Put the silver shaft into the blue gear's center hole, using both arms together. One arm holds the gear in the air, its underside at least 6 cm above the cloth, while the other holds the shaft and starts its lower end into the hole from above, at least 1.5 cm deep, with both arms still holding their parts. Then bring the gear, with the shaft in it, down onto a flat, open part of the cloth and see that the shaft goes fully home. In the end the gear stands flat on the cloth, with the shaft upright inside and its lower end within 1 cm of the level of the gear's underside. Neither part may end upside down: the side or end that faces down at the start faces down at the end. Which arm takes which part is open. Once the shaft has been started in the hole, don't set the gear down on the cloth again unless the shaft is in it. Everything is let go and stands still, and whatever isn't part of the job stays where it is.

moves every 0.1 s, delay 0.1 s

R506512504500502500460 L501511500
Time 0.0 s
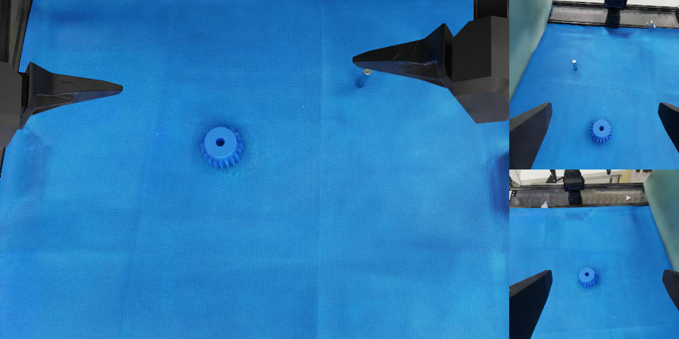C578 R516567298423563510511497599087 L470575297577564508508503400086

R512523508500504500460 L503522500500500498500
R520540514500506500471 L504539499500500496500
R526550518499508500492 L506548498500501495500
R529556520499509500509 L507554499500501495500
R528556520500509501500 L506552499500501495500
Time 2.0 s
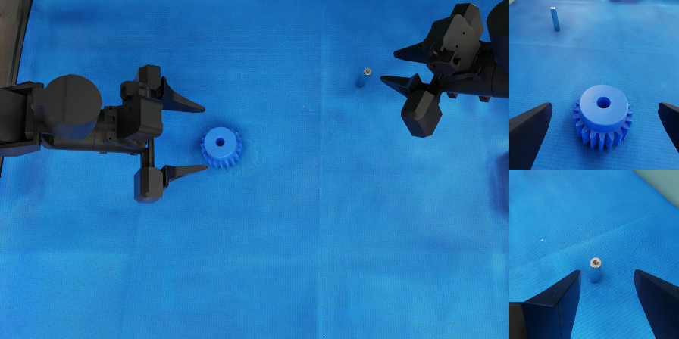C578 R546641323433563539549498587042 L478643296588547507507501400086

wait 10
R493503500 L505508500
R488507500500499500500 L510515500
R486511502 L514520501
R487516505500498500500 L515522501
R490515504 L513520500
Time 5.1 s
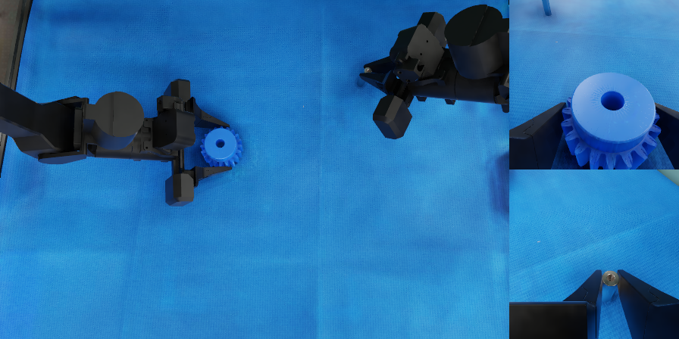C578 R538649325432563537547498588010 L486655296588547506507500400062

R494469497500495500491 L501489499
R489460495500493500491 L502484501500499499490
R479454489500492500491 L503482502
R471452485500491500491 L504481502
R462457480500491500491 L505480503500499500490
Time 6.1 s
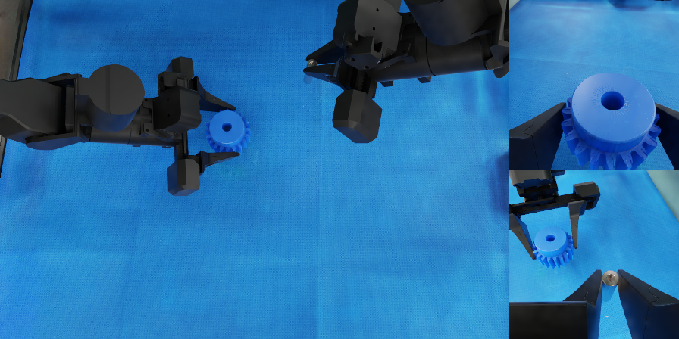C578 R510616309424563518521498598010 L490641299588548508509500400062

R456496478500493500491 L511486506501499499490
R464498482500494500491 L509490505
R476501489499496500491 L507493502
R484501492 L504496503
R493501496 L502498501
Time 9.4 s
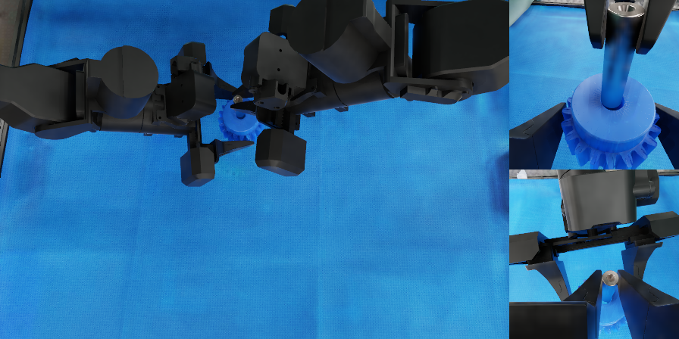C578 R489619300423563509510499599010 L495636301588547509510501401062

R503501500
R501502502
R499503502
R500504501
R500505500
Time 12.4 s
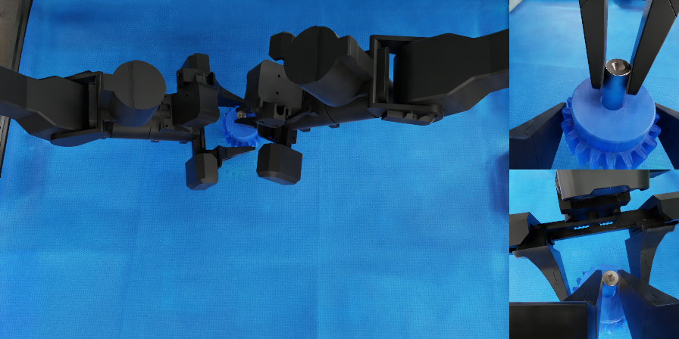C578 R490634300423563509511499599010 L495645301588547509510501401062

R499522500 L501521500
R499519500 L500518500
R499512500 L501511500
R500509499 L501508500
R500505500 L501505500
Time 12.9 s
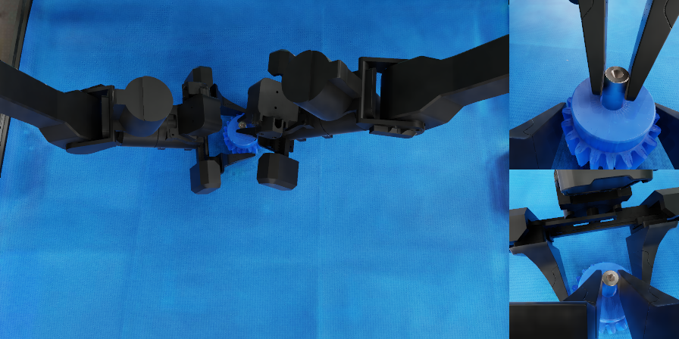C578 R489644300423563509511499599010 L495654301588547509510501401062

R500504500 L500504500
R500502500
hold
hold
hold
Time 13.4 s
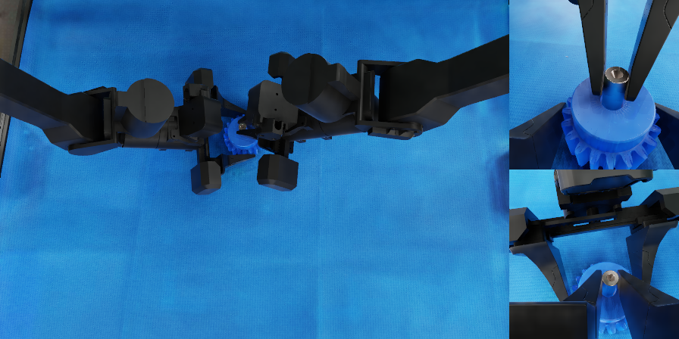C578 R489645300423563509511499599010 L495655301588547509510501401062

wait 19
R500500500500499500527 L500500501500500500525
R500500500501499500527 L500500501500499500525
R500500500500500500524 L501499499499500500524
hold
hold
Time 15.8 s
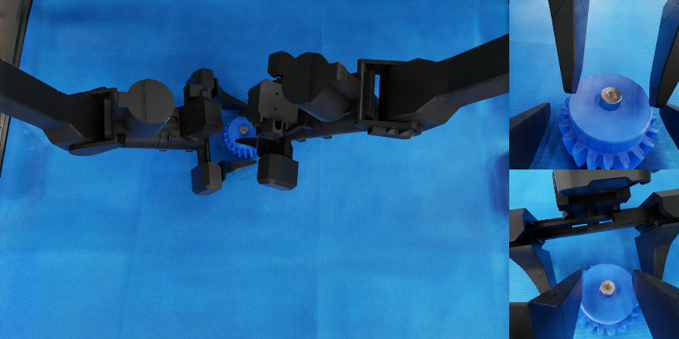C578 R489645300423563509510498599037 L495655301588547509510501400087

hold
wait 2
R507492499 L493492499
R515484499 L485484499
R525473498 L474474497
R532466497 L468467497
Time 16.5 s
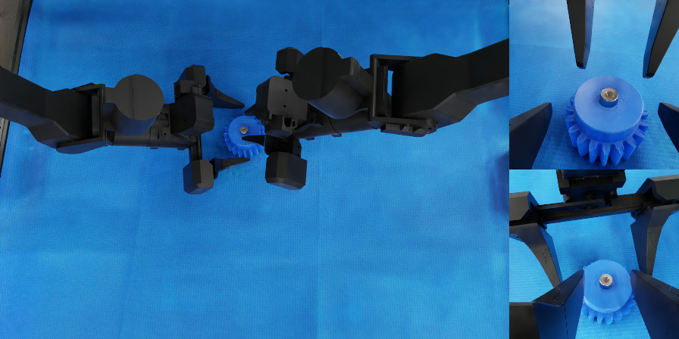C578 R493641299423563509510498599036 L491650301588547509510501401086

R530469496 L470470497
R524474498 L475475498
R513487499 L487486500
R505496500 L495497500
hold
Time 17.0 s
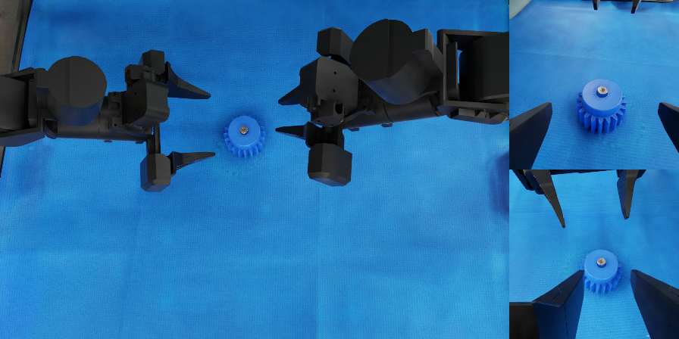C578 R504629298423563509510498599036 L481639300588547509510500401086

hold
hold
hold
hold
hold
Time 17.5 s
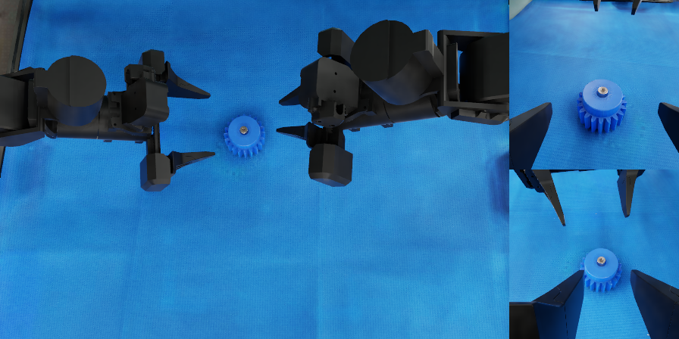C578 R504629298423563509510498599036 L480639300588547509510500401086

hold
hold
hold
hold
hold
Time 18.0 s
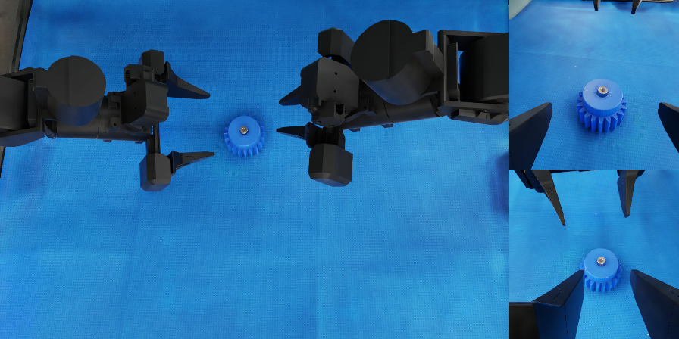C578 R504629298423563509510498599036 L480639300588547509510500401086

hold
hold
hold
hold
hold
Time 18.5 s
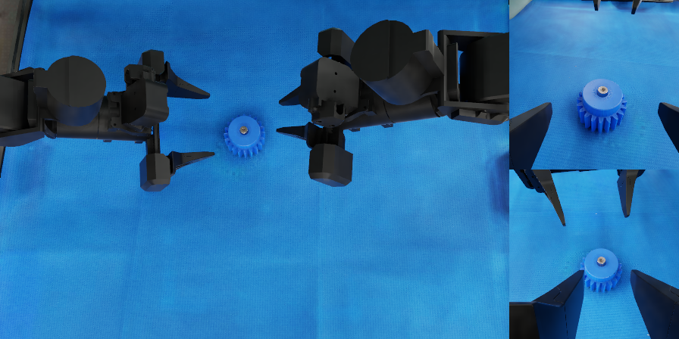C578 R504629298423563509510499599036 L480639300588547509510500401086

done
